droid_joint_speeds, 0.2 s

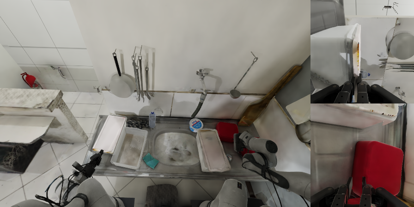R joints 64 -54 -115 -137 -80 164 -80, 475 -589 92, 53 7 -85, 85 -2 53, 24. L joints -44 -45 128 -161 -65 125 85, 334 436 137, 92 -40 1, -1 0 100, 8. Camera -75 52 1162, 65 1 -76, 2 -100 1

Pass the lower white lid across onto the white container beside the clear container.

[0.00, 0.01, -0.01, 0.00, -0.01, 0.01, -0.01, 0.74, -0.01, -0.01, 0.01, 0.01, 0.01, 0.01, 0.01, 1.00]
